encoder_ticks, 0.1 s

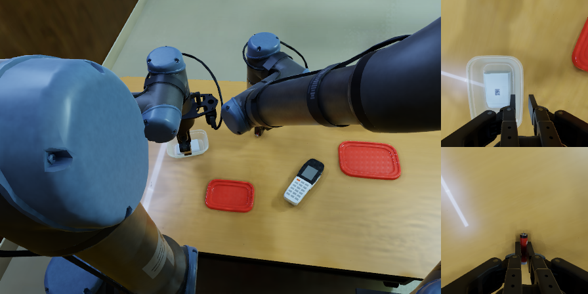R joints -44 -117 -105 -47 90 68, 503 15 13, 0 -1 -100, -40 -92 0, 9. L joints -84 -89 -135 -45 90 77, 386 212 56, 1 0 -100, -95 -31 -1, 20. Camera -105 2 760, 58 13 -81, 14 -99 -7
1542,713,848,1513,3070,2820,9,1090,1035,509,1532,3072,2921,20

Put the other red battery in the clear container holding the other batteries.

1543,718,850,1505,3070,2820,0,1090,1035,509,1532,3072,2921,19
